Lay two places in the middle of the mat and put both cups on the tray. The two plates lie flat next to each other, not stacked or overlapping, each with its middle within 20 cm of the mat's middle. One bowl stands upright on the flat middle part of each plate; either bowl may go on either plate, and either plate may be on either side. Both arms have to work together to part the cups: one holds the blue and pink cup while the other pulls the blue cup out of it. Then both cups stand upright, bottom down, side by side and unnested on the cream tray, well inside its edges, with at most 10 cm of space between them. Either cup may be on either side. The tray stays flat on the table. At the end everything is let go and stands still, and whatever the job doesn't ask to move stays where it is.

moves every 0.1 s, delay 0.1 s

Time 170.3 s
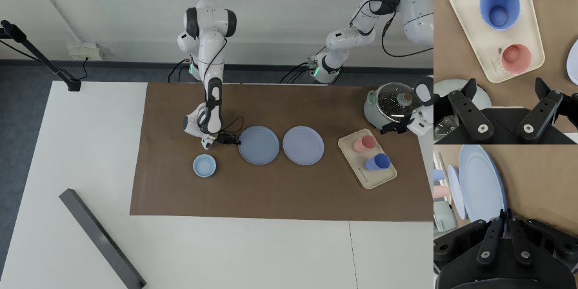C573 R527822353580559491441581507007e487701445 L702775351491600499401491495088e679690467

R500497502
R500497502
R500497502
R500497502
R500497502
R500498503
R500499503
R499500503
R499500503
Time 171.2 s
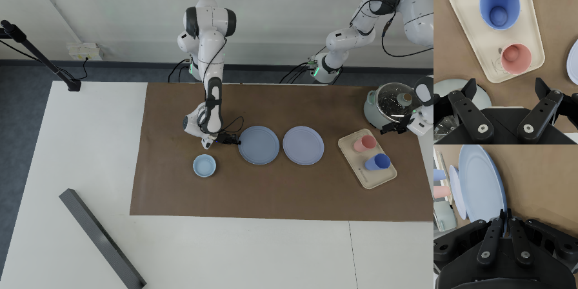C573 R527822353580559490441581507007e487701445 L702775351491600499401491495088e679690467

R500500502
hold
hold
hold
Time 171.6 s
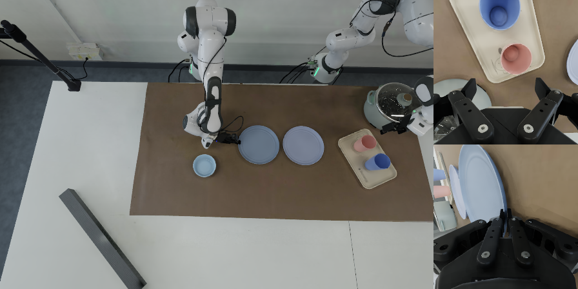C573 R527822354580559490441581507007e487700446 L702775351491600499401491495088e679690467

hold
R500499500500500500518
R499498500500500500518
R498497500500500500518
R498497501500500500508
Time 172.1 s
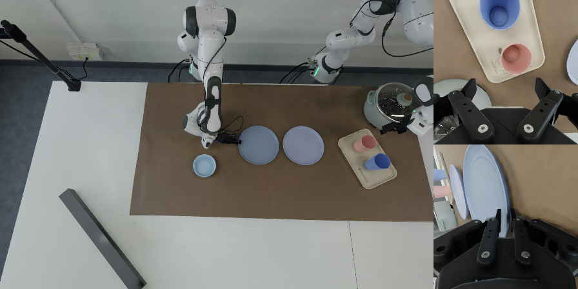C573 R527821353580559490442581507025e487700446 L702775351491600499401491495088e679690467

R492497502
R487498503
R477493505
R468488507
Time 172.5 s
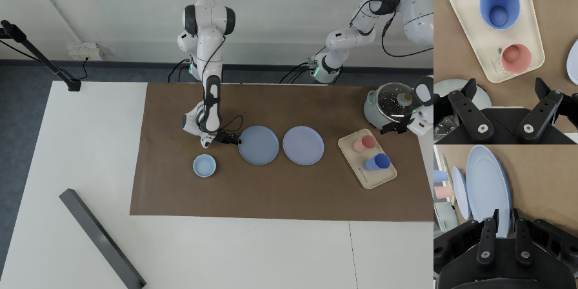C573 R525819353580558488442581507025e485699447 L702775351491600499401491495088e679690467

R456477509
R447467511502498500500
R446468503503497505515
R450472496503497509515
